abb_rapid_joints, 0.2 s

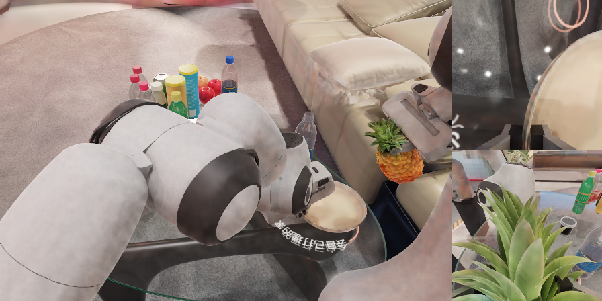R joints -34 20 -6 -109 38 91 -98, 472 -470 252, 0 77 -64, 100 0 0, 50. L joints -52 51 3 -94 -26 158 4, 469 -289 23, 6 -27 -96, 24 -93 28, 6. Camera -114 -4 743, 77 -10 -63, -12 -99 1
T_ROB_R: MoveAbsJ [-33.7,19.7,-5.6,-108.6,38.2,90.5,-98.5], vmax, fine, tool0;
T_ROB_R: g_MoveTo 49.8;
T_ROB_L: MoveAbsJ [-51.8,51.1,2.9,-94.2,-26.4,157.7,3.6], vmax, fine, tool0;
T_ROB_L: g_MoveTo 5.7;

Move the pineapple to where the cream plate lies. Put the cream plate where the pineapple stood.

T_ROB_R: MoveAbsJ [-33.5,19.7,-5.8,-108.6,38.2,90.5,-98.5], vmax, fine, tool0;
T_ROB_R: g_MoveTo 9.1;
T_ROB_L: MoveAbsJ [-53.5,52.5,5.0,-91.6,-25.1,155.4,0.9], vmax, fine, tool0;
T_ROB_L: g_MoveTo 0.0;
